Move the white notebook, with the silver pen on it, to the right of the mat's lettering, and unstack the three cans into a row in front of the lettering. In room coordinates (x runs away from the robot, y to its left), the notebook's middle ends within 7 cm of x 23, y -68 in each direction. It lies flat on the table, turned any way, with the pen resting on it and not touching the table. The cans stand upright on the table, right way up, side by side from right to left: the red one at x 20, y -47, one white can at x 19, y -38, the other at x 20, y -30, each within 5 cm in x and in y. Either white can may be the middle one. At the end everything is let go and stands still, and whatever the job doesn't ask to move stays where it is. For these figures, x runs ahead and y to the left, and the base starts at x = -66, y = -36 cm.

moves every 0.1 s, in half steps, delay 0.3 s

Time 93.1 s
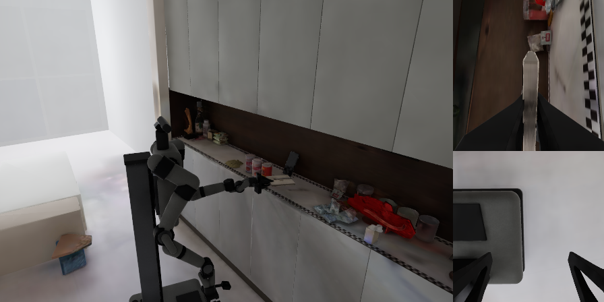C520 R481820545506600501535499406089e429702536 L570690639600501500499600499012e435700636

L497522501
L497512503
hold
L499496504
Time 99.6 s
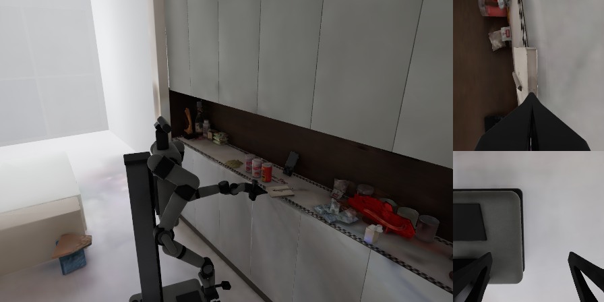C520 R481820545506600501535499406089e429702536 L563705643596527501473596500000e427702637

L500498496
L500498496
hold
hold
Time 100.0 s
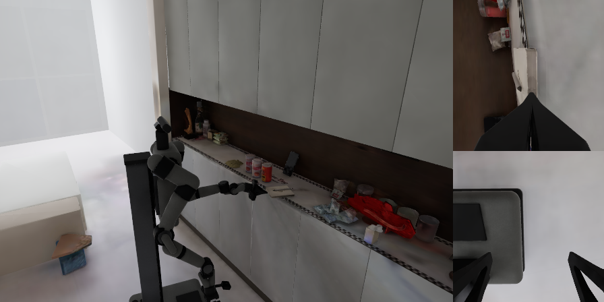C520 R481820545506600501535499406089e429702536 L563705643596527500473596500000e427702637

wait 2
L505500504
L509502505
L516502508501498498500
L524502511
L537494516501492498500
L545488517501486498500
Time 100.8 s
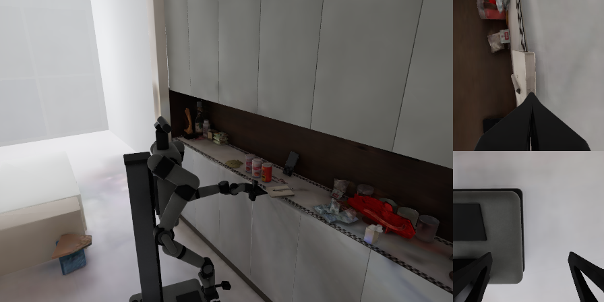C520 R481820545506600501535499406089e429702536 L564707642596528499472596500000e429702637

L553488518500482496500
L555490518500482496500
L552490515501484498500
L550490521501486498500
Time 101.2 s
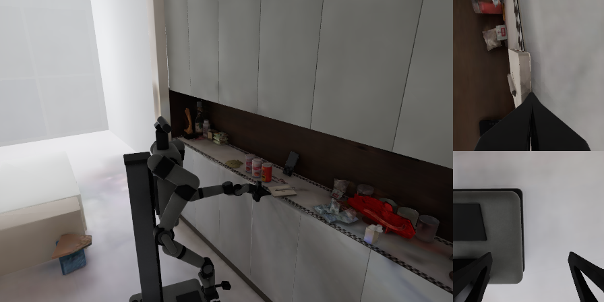C520 R481820545506600501535499406089e429702536 L571708644596528505472596498000e435699636

L534492517501488498500
L522492515501490498500
L512492509
L505494508
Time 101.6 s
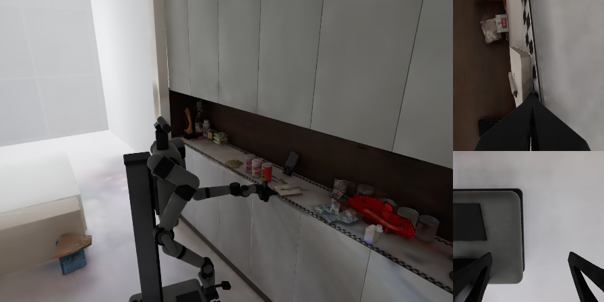C520 R481820545506600501535499406089e429702536 L580707645595528512472596496000e444696634

L502496511
L500496511
L501496509
L500496504
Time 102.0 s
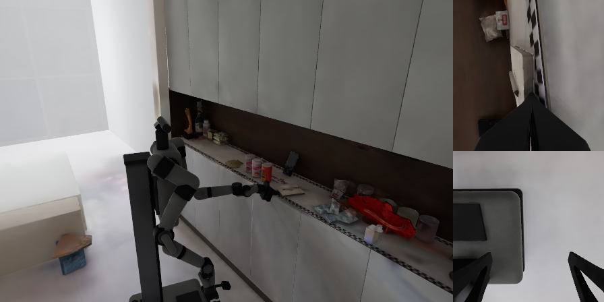C520 R481820545506600501535499406089e429702536 L581707645595528514473596496000e446695633

L501496503
hold
hold
L492496499
